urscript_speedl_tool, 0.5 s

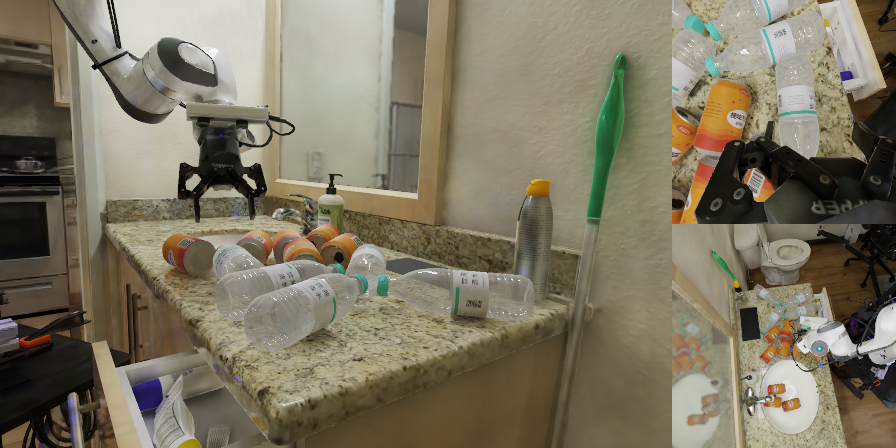R -185 102 703, 21 86 -47, -93 2 -37, 84. Camera 211, 0 15 99, 100 -3 0

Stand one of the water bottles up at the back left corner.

speedl(in_tool([-0.001, 0.000, -0.001, -0.01, 0.01, 0.01]), a=5)
rq_move(1)
